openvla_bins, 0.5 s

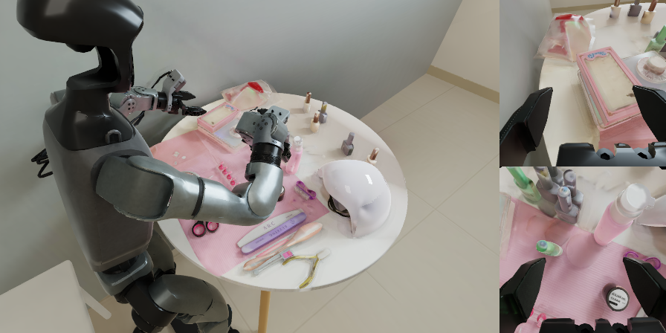R 59 -36 756, 32 24 92, 81 42 -40, 79. L -159 -190 902, 80 -4 60, 48 64 -59, 81. Camera 626, 0 -67 -74

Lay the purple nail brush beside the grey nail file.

157 159 119 125 145 152 247 128 128 128 128 128 128 255
